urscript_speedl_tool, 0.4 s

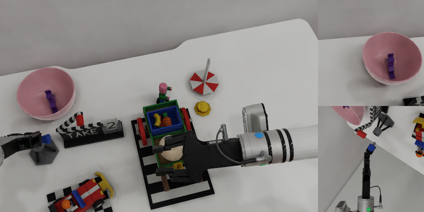R 6 558 183, -99 13 -8, 14 62 -77, 36. L -290 646 262, 3 82 57, 99 -8 7, 50. Camera 804, 0 89 46, 100 0 0

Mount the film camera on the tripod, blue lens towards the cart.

speedl(in_tool([0.000, 0.000, 0.000, 0.00, 0.00, 0.00]), a=5) # right
rq_move(100) # right
speedl(in_tool([0.012, -0.017, 0.026, 0.09, -0.09, 0.04]), a=5) # left
rq_move(212) # left
